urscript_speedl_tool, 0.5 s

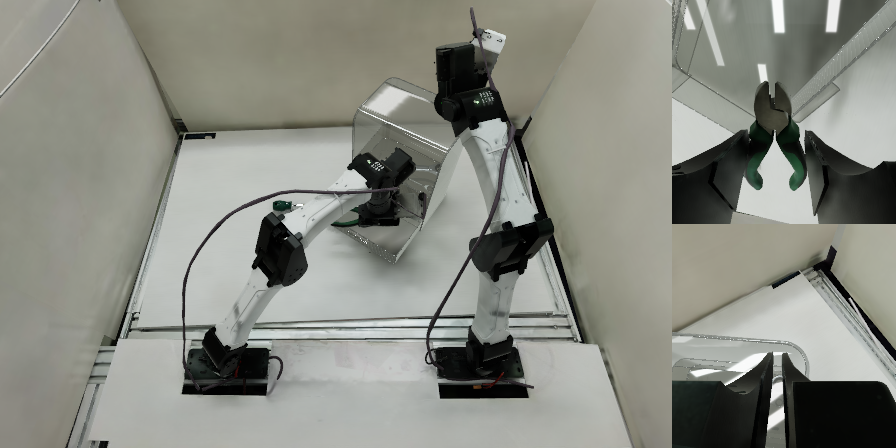R 282 570 690, 48 35 80, 85 2 -52, 7. L 60 829 536, 14 96 22, -4 23 -97, 46. Camera 956, -2 85 53, 100 3 0

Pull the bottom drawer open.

speedl(in_tool([-0.002, -0.002, 0.001, 0.01, -0.01, 0.01]), a=5) # right
rq_move(237) # right
speedl(in_tool([0.058, -0.021, 0.052, 0.03, 0.04, 0.70]), a=5) # left
rq_move(253) # left
